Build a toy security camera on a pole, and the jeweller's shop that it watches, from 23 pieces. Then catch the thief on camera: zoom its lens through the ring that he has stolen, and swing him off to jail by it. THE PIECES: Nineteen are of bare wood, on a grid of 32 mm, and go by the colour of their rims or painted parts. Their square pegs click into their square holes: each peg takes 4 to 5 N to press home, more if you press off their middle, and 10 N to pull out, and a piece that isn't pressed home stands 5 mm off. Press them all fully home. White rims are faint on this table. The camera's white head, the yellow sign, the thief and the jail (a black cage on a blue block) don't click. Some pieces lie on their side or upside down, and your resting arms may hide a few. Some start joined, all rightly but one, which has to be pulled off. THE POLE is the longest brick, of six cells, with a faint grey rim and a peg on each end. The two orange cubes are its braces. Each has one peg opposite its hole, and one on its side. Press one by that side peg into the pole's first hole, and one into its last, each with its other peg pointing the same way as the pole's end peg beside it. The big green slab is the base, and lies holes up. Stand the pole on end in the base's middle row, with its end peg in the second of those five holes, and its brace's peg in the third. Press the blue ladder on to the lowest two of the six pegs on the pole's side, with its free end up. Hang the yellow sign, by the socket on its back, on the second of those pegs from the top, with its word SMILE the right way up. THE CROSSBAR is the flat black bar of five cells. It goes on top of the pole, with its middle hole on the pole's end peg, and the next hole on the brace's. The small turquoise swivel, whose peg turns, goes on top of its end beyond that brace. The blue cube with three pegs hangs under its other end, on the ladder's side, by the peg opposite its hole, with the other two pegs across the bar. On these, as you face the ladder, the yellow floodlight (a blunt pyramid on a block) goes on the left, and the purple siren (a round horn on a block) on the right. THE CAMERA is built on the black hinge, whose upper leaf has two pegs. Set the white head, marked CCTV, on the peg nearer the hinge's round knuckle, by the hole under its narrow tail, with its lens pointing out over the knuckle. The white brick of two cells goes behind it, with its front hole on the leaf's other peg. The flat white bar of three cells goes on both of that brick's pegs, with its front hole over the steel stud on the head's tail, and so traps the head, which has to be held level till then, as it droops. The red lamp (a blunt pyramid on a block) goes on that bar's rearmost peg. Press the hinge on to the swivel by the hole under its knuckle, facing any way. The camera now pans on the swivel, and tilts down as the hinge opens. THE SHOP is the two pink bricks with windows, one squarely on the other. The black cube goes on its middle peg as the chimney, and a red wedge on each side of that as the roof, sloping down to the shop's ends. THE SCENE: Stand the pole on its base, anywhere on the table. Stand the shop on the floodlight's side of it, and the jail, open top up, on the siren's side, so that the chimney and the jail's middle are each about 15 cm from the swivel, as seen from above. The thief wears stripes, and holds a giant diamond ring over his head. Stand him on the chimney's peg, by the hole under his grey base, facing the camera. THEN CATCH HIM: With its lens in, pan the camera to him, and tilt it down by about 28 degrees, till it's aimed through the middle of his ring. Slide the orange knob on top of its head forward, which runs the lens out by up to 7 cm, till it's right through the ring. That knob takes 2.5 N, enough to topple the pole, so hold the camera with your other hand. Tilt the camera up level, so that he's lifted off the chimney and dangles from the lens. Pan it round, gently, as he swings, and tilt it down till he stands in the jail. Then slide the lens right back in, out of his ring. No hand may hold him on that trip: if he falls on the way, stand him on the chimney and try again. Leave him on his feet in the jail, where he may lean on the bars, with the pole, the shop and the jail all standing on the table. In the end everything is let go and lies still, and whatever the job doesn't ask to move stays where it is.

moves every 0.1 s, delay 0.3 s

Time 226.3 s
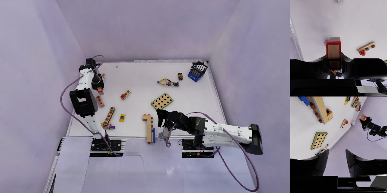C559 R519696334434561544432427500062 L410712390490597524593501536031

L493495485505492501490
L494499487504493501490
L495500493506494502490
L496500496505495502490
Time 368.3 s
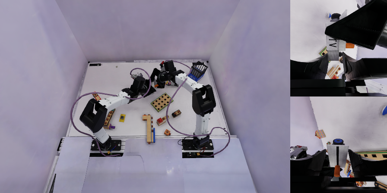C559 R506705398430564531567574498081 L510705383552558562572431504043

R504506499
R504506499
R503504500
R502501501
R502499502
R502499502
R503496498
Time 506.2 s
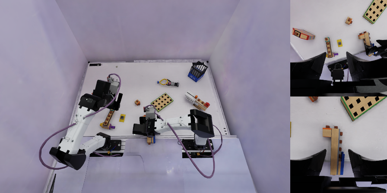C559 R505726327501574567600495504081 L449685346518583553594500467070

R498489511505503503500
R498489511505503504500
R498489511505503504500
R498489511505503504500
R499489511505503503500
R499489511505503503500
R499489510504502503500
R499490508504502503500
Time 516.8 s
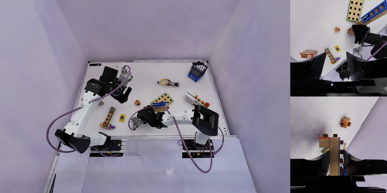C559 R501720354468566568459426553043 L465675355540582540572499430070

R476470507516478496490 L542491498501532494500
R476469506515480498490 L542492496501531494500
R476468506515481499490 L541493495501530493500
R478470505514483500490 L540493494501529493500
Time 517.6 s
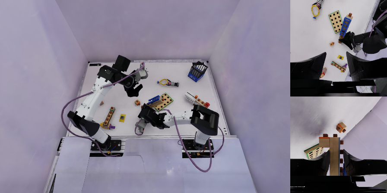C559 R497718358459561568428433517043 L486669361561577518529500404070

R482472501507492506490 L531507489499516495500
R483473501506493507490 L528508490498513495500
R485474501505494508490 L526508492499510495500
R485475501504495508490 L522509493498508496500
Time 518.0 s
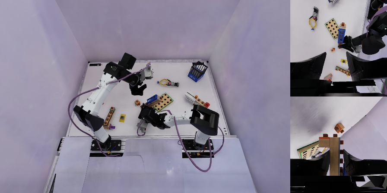C559 R495717359457559568423436506043 L494669361566575508512500401070

R486476500503496509490 L520511494498506497500
R486476500503497509490 L518514492497505498500
R486476500503497510490 L515514492496505498500
R486476500503497510490 L514514492496504499500
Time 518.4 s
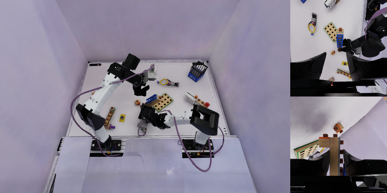C559 R495717359456558568422438502043 L499670361568573505506502400070

R486476500503497510490 L513513492496503498500
R486476500502497509490 L514514491496503499500
R487477500502497509490 L512514491495503499500
R488478500502497508490 L510509492496503499500
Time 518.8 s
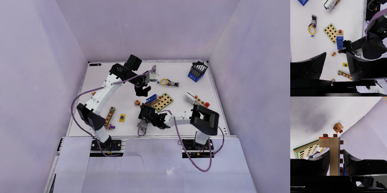C559 R495717359455558568422437502043 L501671361569572505504503400070

R488478500502497508490 L508508492496503499500
R488477500502497508490 L507509492496502499500
R489478500502498508490 L507509492496502499500
R489477500503498508490 L507509492496502499500
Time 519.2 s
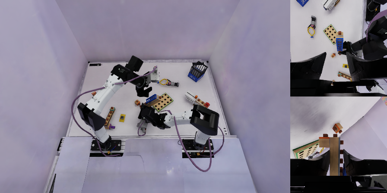C559 R494717359455557568423437502043 L503673361569572504503503400070

R489477501503498508490 L506507491496503500500
R489477501503498508490 L506507491496503500500
R490478500502498508490 L506507490496503500500
R490478500502498508490 L506507490496503500500
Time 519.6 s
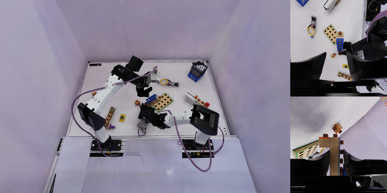C559 R494717359454557568423437501043 L503673361569572505504503400070

R490478500502498508490 L506507490496503500500
R490478500502498508490 L506507490496503500500
R490478500502498508490 L506507491496503500500
R490478500502498508490 L505507491496502500500
R491479500502498507490 L503506494496502500500
R492481501502499506490 L502506495496501500500
R493487501502499504490 L502505495496501499500
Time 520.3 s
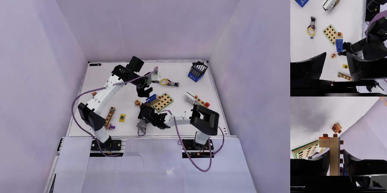C559 R494716359454557568423436501043 L504673361569572504503503400070

R494492501 L502505495496501499500
R495494500 L502505495496501499500
R495494500 L502504496497501499500
R495494500 L502504496497501499500
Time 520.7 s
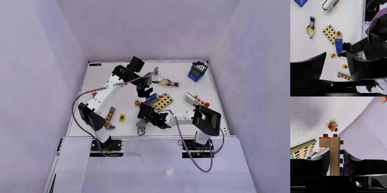C559 R493713359451554568426433500043 L504674360569572503502502400070

R496494501 L501503497
R496494501 L502502498
R496494501 L501502498
R495494500 L501502498
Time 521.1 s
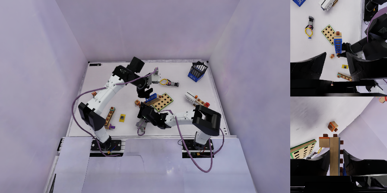C559 R493713359450554568426433500043 L504674360569572502502501400070

R495494500 L509509498499500498500
R496495500 L515516497
R496495501 L515515497500499497500
R496495501 L516510498501499496500
R496495500 L515504501503499495500
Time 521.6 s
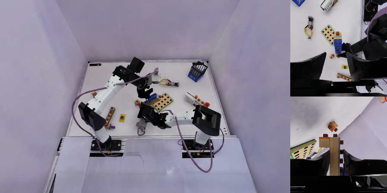C559 R492713359450554568426433499043 L504675359569572501502500400070

R496495500 L514502502504498496500
R496495500 L511498501504499496500
R496495500 L509497501504499497500
R496495500 L507498502504499498500
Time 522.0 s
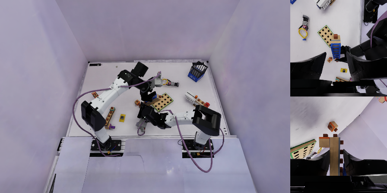C559 R492712359450554568426433499043 L509683358570572499502497400070

R496495501 L506499502503498498500
R497495501 L505501501503499499500
R497496501 L505502502503498499500
R497496501 L505502502503498499500
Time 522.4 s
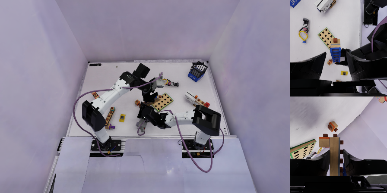C559 R492712359450554568426432499043 L512684358571570499501497400070

R498497501 L504501502503498500500
R498497501 L502499503503498500500
R498497501 L500497503503499500500
R498497501 L499498504503499500500
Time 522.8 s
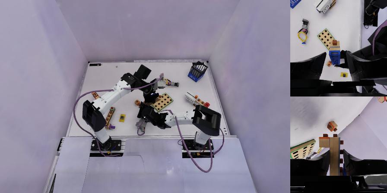C559 R492712359450553568426432499043 L514686357572569499501497400070

R498497501 L499498503503499500500
R498497500 L499498503503499500500
R497497500 L499498503503499500500
R498497500 L499498503503499500500
R498497501 L499498503503499500500
R498497501 L499498502
R498497501 L499498502
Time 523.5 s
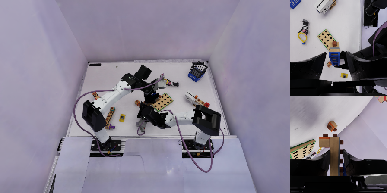C559 R492712359450553568427432499043 L515686357572569499501498400070

R498498500 L499497501
R499498500 L499496500
R499498500 L499496499
R499498501 L499496499
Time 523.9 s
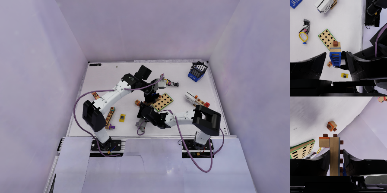C559 R492712359450553568427432499043 L514686358572569501502499400070

L499496499
R499498500 L499496499
R498498500 L499496499
R499498500 L499496499
L499497499
R499498501 L499497499
L499497499
R499498500 L500496499
R499498500 L500496499
R499498500 L500496499
R499498500 L500497499
R499498500 L500497499
R499498500 L500497499
R499498501 L499495499
L498493500
L498493500
L498494500
L498494500
L498494500
L498494500
L498494500
L499494500
L500493500
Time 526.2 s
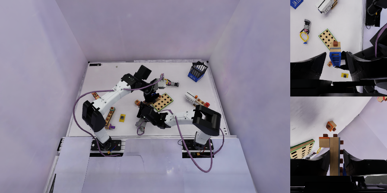C559 R491711359449553568427432499043 L514686358572569502502500400070

L501494500
L501495500
L501496501
L501496501
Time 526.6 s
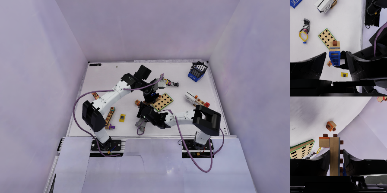C559 R491711359449553568427432499043 L514686358572570501502499400070

L501496501
L501496501
L501496501
L501497501
L501498501
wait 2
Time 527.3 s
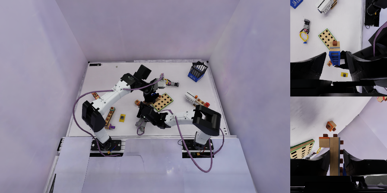C559 R491711359449553568427432499043 L514685358572570501502499400070

L500499501500500500460
L500499501500500500460
L500499500500500500460
L500501500500500500468
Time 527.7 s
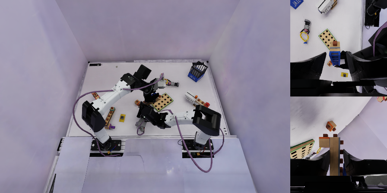C559 R491711359449553568427432499043 L514685358572569502502500400064

L501501499499500500469
L500501499499500500470
L501501499499500500470
hold
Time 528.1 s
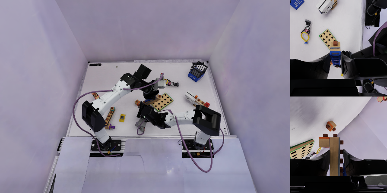C559 R491711359449553568427432499043 L514684358572569502502500400031

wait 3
R500501500500500500532
R500501499500500500532
R500501500500500500530
R501502500
R502504500
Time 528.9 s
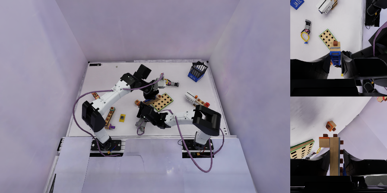C559 R491711359449552568427431498057 L514684358572570502502500400031

R502505499
R502505499
R506503496499501498500
R510501493499501497500
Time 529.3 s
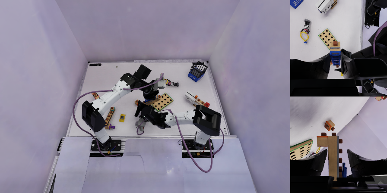C559 R491710359449551569428431498074 L514684358572570502502500400031

R515500489499502496500
R519502486499503494500
R521505482498502493500
R522509480497502493500
R523507478497501494500
R523505477497501495500
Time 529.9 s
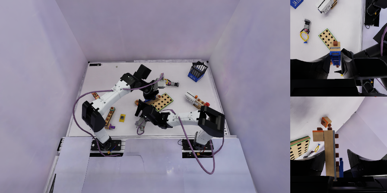C559 R492704358448549570430429497074 L514684358572570502503500400031

R522504477497501496500
R522504477497501497500
R517508483498502496500
R513512489498502496500
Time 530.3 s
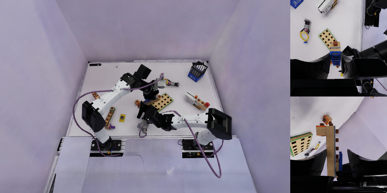C559 R496700352447550569429429496074 L514684358572570502503499400031

R513521495498503494500
R513526498497503492500 L499502500
R512526498497503492500 L499502500
R512526497497503492500 L499502500
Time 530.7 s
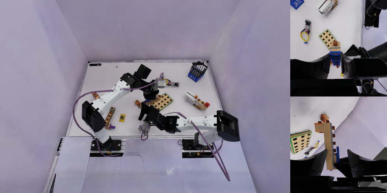C559 R497695348444547568432427495074 L514684358572569502503499400031

R512526497497503492500
R512525497497503492500
R511525497497502492500
R511525497497502493500
R511525497497502493500
R511525497497502493500
